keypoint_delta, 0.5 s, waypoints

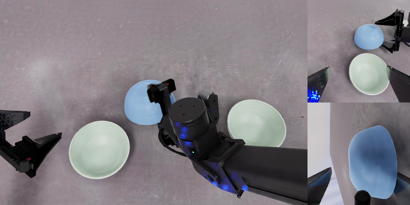R 3 529 295, -44 46 77, 23 89 -41, 88. L -204 418 184, 55 59 59, 81 -20 -55, 89. Camera 604, 0 87 49, 100 0 0

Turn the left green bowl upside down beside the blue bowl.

R516493477500540496520528466 L522505560478554407510547445
